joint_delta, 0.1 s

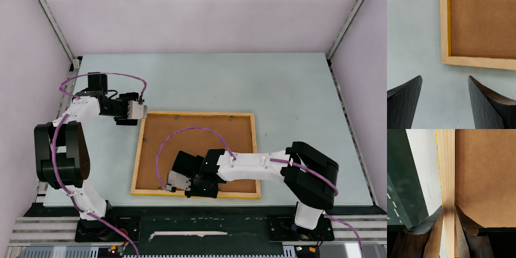R joints 69 102 64 -42 -3 -18, 114 -16 28, 2 17 -98, 100 -5 1, 14. L joints 3 100 67 -32 43 98, 404 241 91, 34 -66 -67, -87 5 -49, 59. Camera -175 19 946, 50 1 -86, 0 -100 -1

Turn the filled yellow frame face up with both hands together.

R501505495527488503486 L559387339668597592501
